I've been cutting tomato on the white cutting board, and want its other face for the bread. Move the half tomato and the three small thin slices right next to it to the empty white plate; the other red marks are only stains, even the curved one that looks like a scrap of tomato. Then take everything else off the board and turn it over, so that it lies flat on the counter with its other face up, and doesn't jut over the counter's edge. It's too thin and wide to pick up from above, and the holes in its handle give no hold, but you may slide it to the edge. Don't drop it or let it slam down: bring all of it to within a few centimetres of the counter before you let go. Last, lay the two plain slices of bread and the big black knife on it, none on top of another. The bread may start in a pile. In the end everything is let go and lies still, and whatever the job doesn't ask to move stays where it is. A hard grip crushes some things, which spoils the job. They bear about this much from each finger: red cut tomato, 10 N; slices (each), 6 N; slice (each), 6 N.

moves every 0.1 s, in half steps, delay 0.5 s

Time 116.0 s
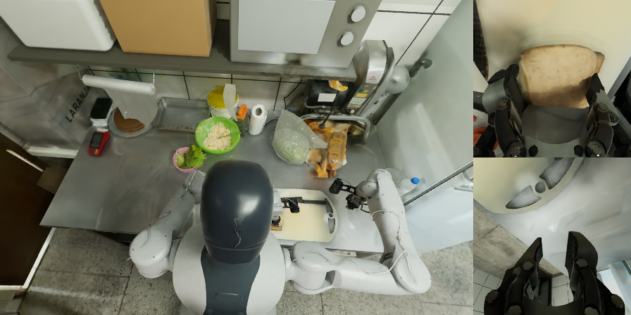C559 R637756340500600499563500577030e629689262 L552782332521598503514500401078e462707341

hold
hold
hold
hold
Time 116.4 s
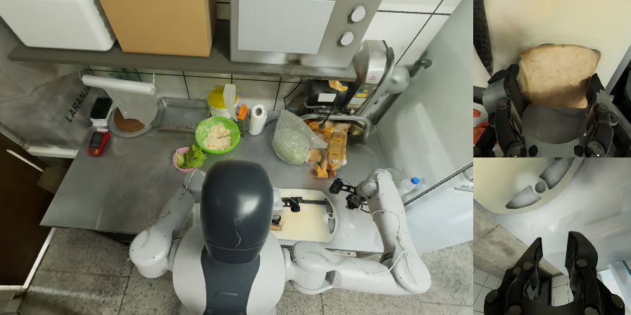C559 R637756340500600499563500577030e629689262 L552780332522598503514500401078e461706342

hold
hold
L512500497500504498500
L526500494500506496500
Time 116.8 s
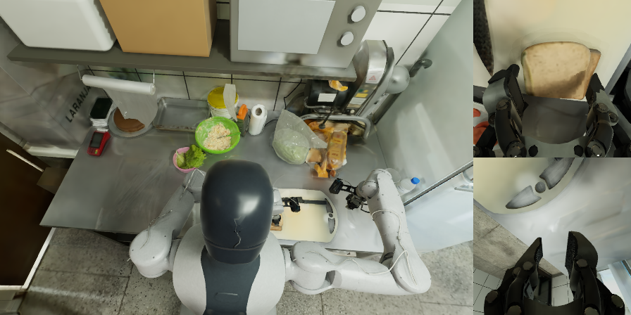C559 R637756340500600499563500577030e629689262 L552780332521598503514500401077e462706342

L557502489501510490500
L581504482501514486500
L588510478501514486500
L585516480501512488500
L561524486501508492500
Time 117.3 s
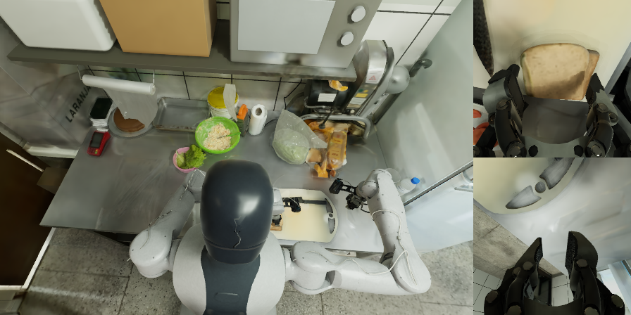C559 R637756340500600499563500577030e629689262 L554779332522598503513500401077e463706341

L539530492
L516528497e505568463
L507522485494498499500
L503510492496500500514
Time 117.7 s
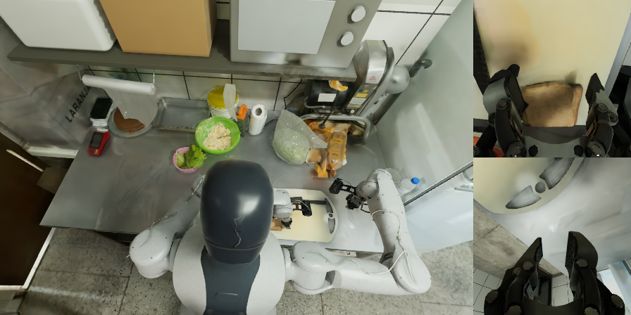C559 R637756340500600499563500577030e629689262 L570780328531595501503500400077e471708336

L502504498498500500514
L500500500500500500509
hold
hold
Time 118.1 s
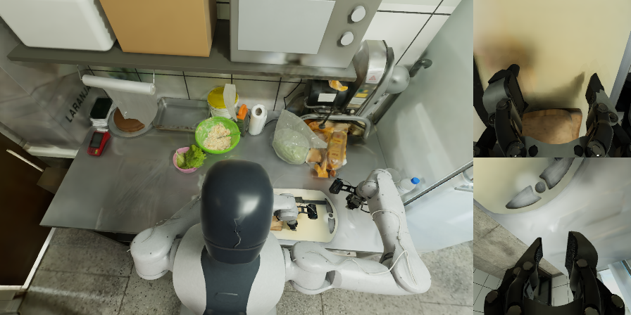C559 R637756340500600499563500577030e629689262 L576785327534594501501501400077e476716329

hold
L488488501500498504500
L474476504499498510500
L441464514498494522509
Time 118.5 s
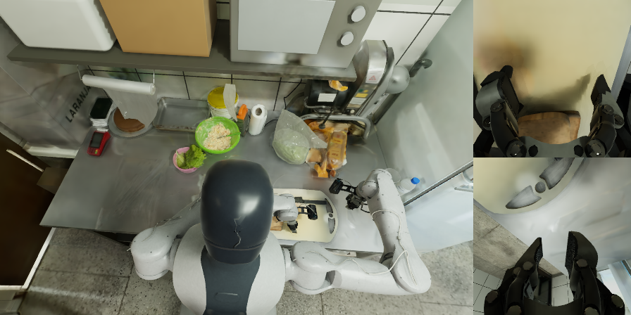C559 R637756340500600499563500577030e629689262 L577786327535594500501500400090e476718328

L414460522499488534509
L408472525499488536505
L412488524499490534500e488454527
L439502518500492522500e492458523
L465508517503496514500
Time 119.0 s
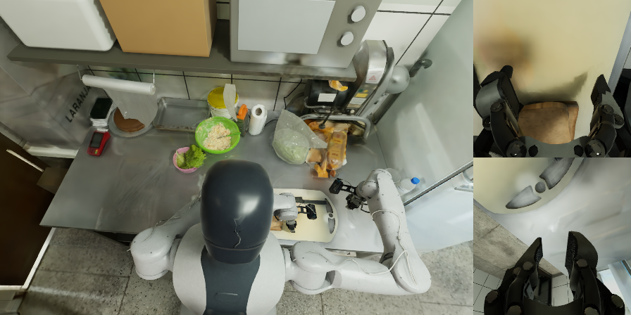C559 R637756340500600499563500577030e629689262 L572783327528596500502500400092e475717329

L487506507
L494502505
hold
hold
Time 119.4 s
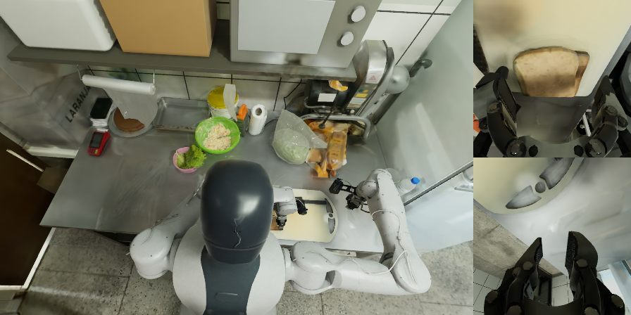C559 R637756340500600499563500577030e629689262 L554779330504600499511499401098e473711334

L498508502
L498514502500498500500
L498524502
L498530502500496500500e502484504
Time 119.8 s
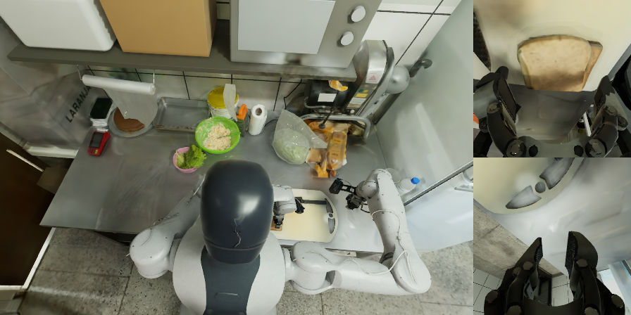C559 R637756340500600499563500577030e629689262 L551780331500600500512500401098e473708335

L496526502e505476506
L495514511
L499506506502498500478
L502502502502498500478
L502500502500500500486e504482504
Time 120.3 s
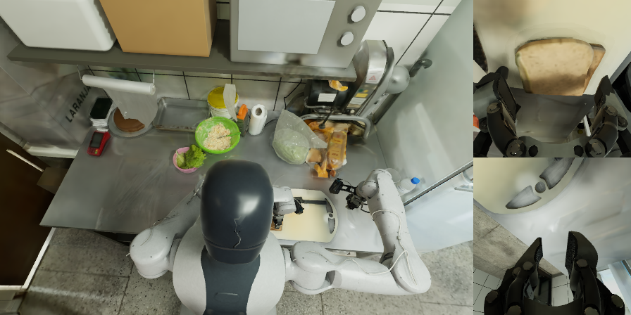C559 R637756340500600499563500577030e629689262 L551783331501600500513499401098e473709335

Le502482504
hold
hold
hold
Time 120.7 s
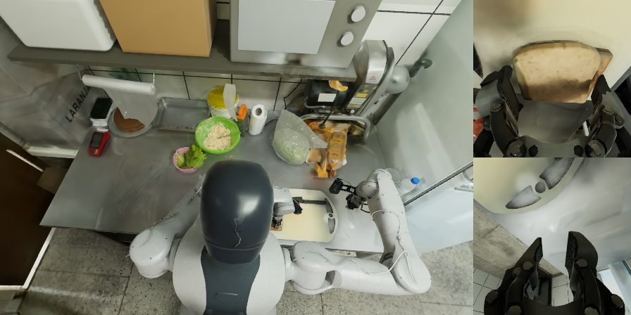C559 R637756340500600499563500577030e629689262 L551785332500600500514500401085e474706335

hold
L500492500
L500482500
L500476500
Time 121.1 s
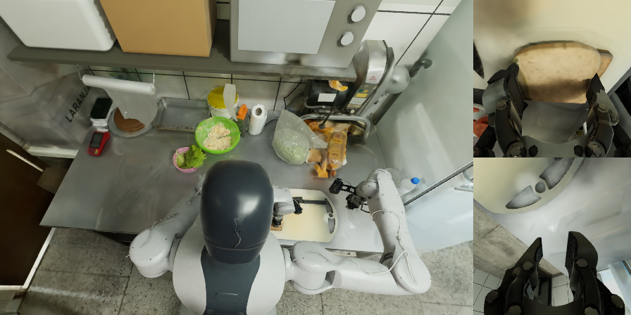C559 R637756340500600499563500577030e629689262 L551785332500600501514500401078e474704336

L500476500
L500486500e501472506
L500494500e502476504
L498498504
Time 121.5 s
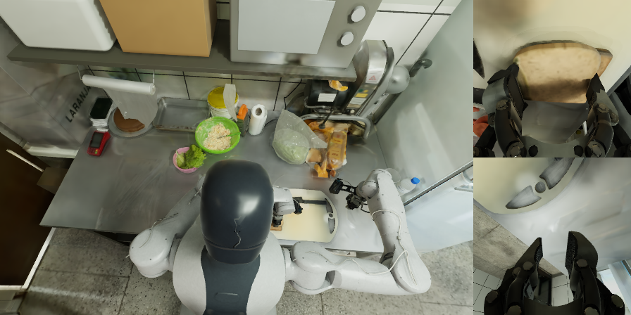C559 R637756340500600499563500577030e629689262 L551785332500600500514500401078e474704336

hold
hold
hold
hold
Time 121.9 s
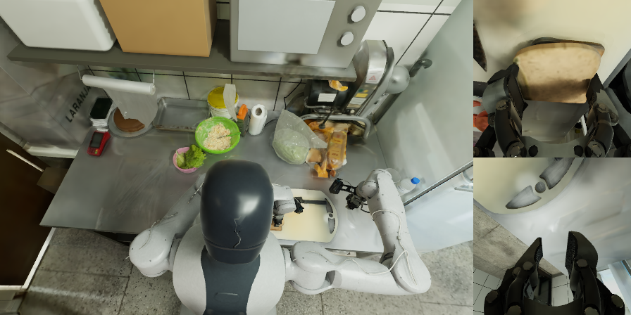C559 R637756340500600499563500577030e629689262 L551781332500600500514500401078e474701337

L514498497501502494500
L528496495501504488500
L557492489502508478500
L579492483503512470500
L584498478501512468500
L579508481501510472500
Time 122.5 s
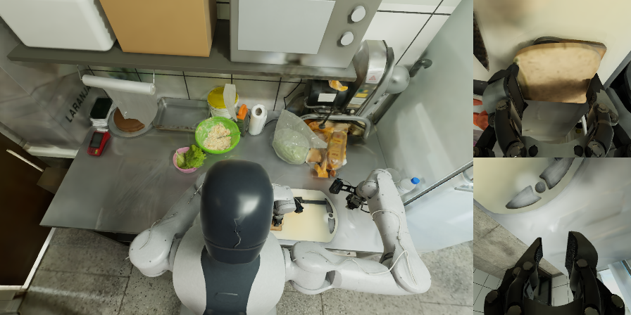C559 R637756340500600499563500577030e629689262 L551781332501600500514500401078e474700337

L553522489500506482500
L531532489499502490500
L511528493
L503520490
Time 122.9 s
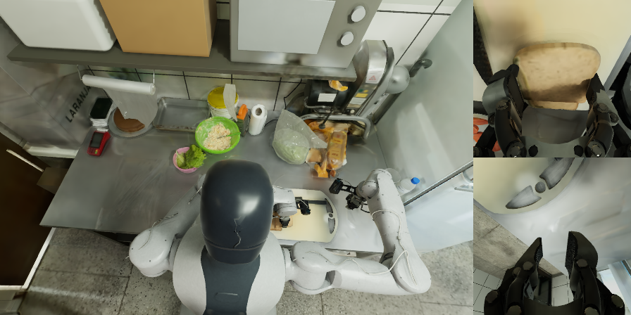C559 R637756340500600499563500577030e629689262 L564780329519598502507500400078e475702335

L502508496496500500513
L500502498498500500513
L500500500500500500508
hold
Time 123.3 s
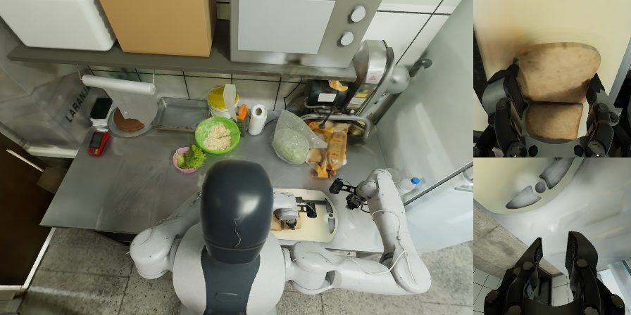C559 R637756340500600499563500577030e629689262 L574784328530595503503502400078e477711331

hold
hold
L496486500
L494470501
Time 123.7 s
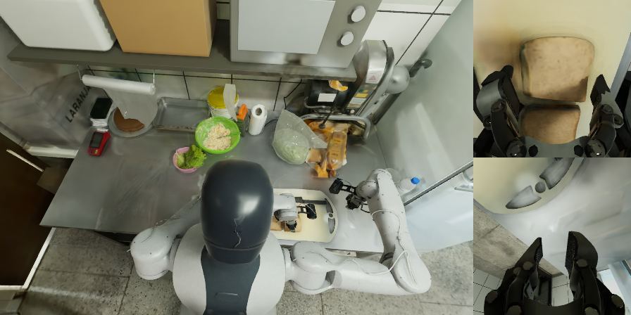C559 R637756340500600499563500577030e629689262 L574785327531595501503500400089e476716329

L476448506500498502500
L459434510500496504500
L423440519500494504500
L396452524499492506500
L374466530499490508500e399464556
